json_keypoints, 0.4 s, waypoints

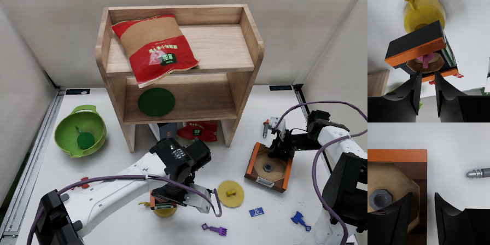R 404 -339 51, 30 64 -71, 90 -43 -1, 32. L 218 62 143, -3 2 -100, -94 33 3, 19. Camera 0 11 831, 56 -2 -83, -1 -100 2
{"right": {"points": [367.7, -415.9, 136.3, 380.3, -327.9, 51.5, 427.4, -350.4, 51.2]}, "left": {"points": [221.1, 59.0, 262.9, 199.6, 68.2, 143.5, 236.5, 55.5, 142.3]}}

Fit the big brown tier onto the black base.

{"right": {"points": [367.5, -416.1, 136.1, 380.4, -328.2, 51.4, 427.2, -350.6, 51.2]}, "left": {"points": [220.2, 58.9, 268.4, 201.9, 64.9, 148.4, 238.8, 52.0, 148.5]}}
